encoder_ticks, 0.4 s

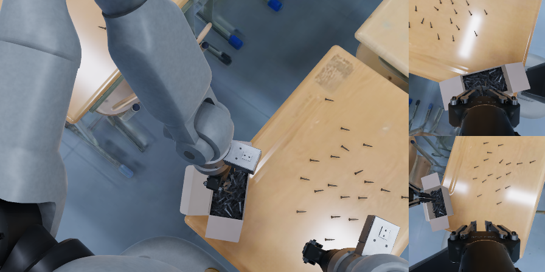R joints -30 38 -32 134 140 -37 84, 278 -98 144, 12 21 -97, 29 -94 -17, 20. L joints 139 63 -54 -122 -98 18 -13, 291 109 59, 6 -21 -98, -95 -31 0, 6. Camera 107 20 1029, 23 20 -95, 65 -76 0
1709,2480,1684,3571,3646,1631,3001,20,3624,2766,1439,661,937,2258,1895,6

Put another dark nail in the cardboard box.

1709,2480,1684,3571,3646,1631,3001,20,3591,2753,1443,643,934,2269,1907,21
